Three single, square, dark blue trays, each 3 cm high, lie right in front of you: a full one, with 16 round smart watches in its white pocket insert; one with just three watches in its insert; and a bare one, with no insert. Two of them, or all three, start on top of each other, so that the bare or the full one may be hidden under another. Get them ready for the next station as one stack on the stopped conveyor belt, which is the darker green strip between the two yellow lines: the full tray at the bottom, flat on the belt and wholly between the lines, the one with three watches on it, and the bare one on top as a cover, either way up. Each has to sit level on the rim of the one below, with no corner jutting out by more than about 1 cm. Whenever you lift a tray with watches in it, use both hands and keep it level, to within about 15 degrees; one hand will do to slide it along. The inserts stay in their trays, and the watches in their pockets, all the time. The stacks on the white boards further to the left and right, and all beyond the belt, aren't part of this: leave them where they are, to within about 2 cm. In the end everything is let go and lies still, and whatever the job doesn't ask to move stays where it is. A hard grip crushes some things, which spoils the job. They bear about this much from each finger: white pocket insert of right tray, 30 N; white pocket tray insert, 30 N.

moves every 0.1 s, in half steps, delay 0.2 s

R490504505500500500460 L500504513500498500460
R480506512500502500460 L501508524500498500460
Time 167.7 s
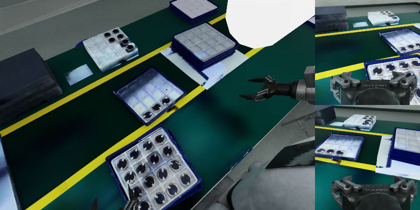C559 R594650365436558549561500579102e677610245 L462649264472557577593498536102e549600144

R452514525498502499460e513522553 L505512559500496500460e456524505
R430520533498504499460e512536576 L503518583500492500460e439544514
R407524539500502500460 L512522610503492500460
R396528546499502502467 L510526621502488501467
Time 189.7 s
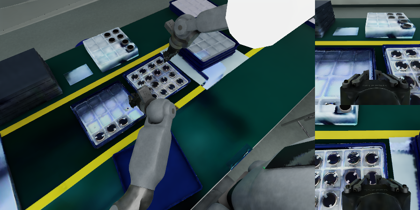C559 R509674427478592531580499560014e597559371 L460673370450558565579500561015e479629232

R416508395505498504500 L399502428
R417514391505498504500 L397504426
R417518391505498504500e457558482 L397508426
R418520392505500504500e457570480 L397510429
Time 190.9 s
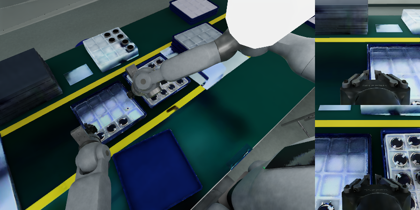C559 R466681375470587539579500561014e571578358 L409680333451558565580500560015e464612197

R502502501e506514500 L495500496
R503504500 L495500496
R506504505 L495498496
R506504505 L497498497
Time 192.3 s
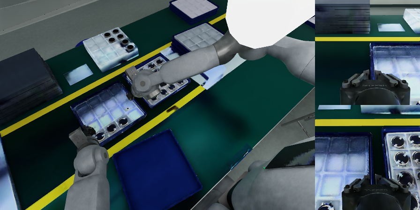C559 R466682375470587540580500561014e571581357 L407682332450557565579500561015e464612197

R503514497 L504514498
R500508500 L506514500
R499506502 L503514500
R498508499 L503512500
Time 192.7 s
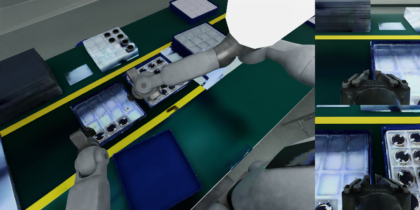C559 R467685375470587540580500561014e572584357 L407684331450557565579500561015e464613197

R498508499e504522495 L504512498
R500506497e505520497 L504508501
R501504496 L504508498
L504504498
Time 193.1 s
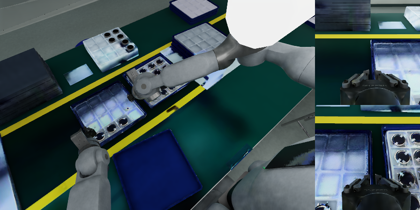C559 R466686375470587540579499561014e573586356 L407685331450557565579500561015e464613197

L506504500
L506504500
L503504500
L503504500
L504504501
L503504500
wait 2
R498504499500500500494 L503504500500502500494
R498508499500500500494 L504506501500502500494
R497510497 L503508500
R497508497 L497504500
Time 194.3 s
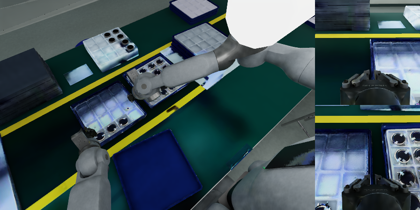C559 R466686375470587540580500561013e573587356 L408686332450557565580500561013e465613197

R498506499e504514495
R500504497e503514497
R500502494500500500492 L499500502500498500492
R500500497500500500492 L499500502500498500492
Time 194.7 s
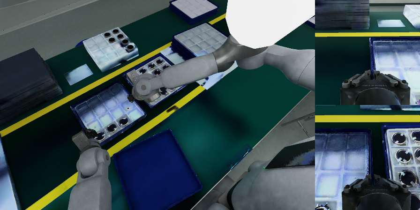C559 R466687375470587540580499560008e573589355 L408687331451557565580500560008e465613197

R498500496500500500495 L499498502500500500495
R498500496500500500495 L499498502500500500495
R498500499500500500495 L499498502500500500495
R498490499 L500490500
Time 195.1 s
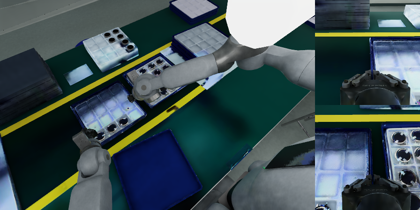C559 R466688375470587540580500560006e573589355 L408687331450557565579500561006e465614197

R498480499 L500480500
R505456504 L505454507
R505432512 L508428515
R521426531e547484532 L527420533
R539432546e566490537 L544426547
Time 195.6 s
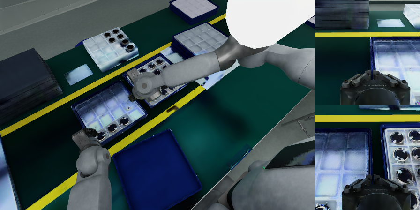C559 R468683375472587540580499560006e576588357 L410683331451559564580500561006e464613197

R566456564 L570450566
R579470577 L583464578
R588482585502498501495 L591476585e531550568
R588488582e599496526 L591484582e534548571
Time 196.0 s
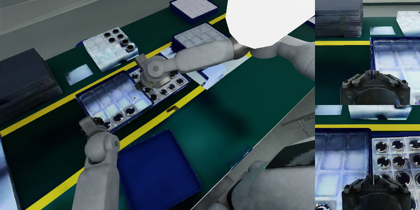C559 R478673384471587539580500560006e588585364 L420673341450559564579501561006e465615202

R588496579e592500518 L590494579
R585502577 L586498578503498500495
R575504569 L575500569
R565506560 L565502560
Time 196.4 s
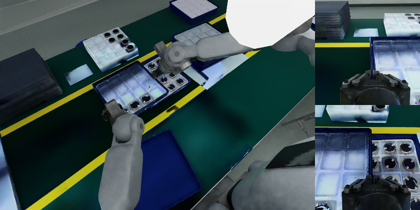C559 R497673401470587539579499561006e606583369 L439672357450558564579500561006e472625217

R548504546 L548500546
R540502539 L540500539
R525500526 L526496528e498494527
R516498519 L516496519e490490521
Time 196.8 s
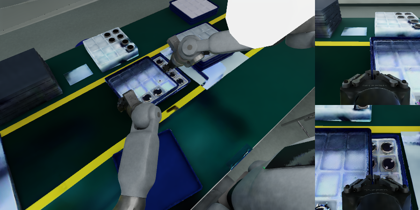C559 R509675411470587539579500561006e617581371 L451674367450558564579500562006e478630228

R504496511 L504492511
R499496507e499484504 L500492506
R499494504e497484503 L500490503
R496492505 L499490504
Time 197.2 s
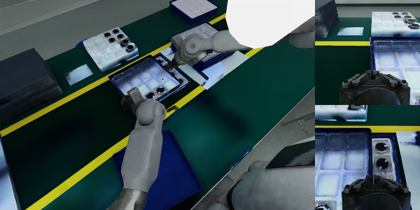C559 R512675414470587539579500561006e620581371 L454675370450558564579500562006e478629231

R496494505 L499490504
R497494503 L500492503
R497496503 L500494503
R497496503 L500496503
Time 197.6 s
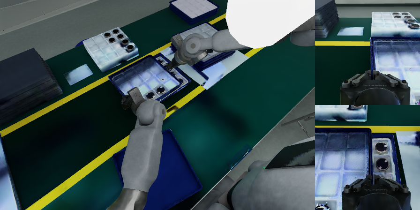C559 R512675414470587539579500561006e620579371 L454675370450558564579500562006e478629231

hold
hold
hold
hold
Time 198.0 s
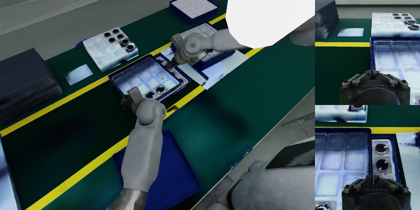C559 R512674415470587540579499561006e620579371 L454674370449558564579500562006e478629232

R506500505 L508500506
R512500510 L514500512
R528502526 L528500526
R540502539500498500495 L542502538
R552504549e531478503 L554506548
R557506553e530476502 L557508553
